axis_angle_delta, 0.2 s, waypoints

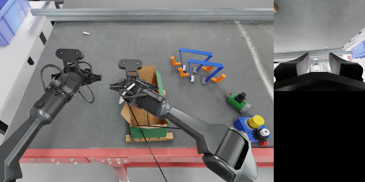R 426 -28 180, 69 3 -72, 6 99 9, 26. L 459 159 231, 77 1 -63, 6 99 9, 42. Camera 0 -9 746, 57 -5 -82, -10 -99 -1

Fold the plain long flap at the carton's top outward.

right position: 0.0 -0.1 1.1; rotation: -0.47 -0.71 -0.53 0.2
left position: 0.0 0.0 0.0; rotation: 0.16 0.55 0.82 0.1; gripper: 4.0
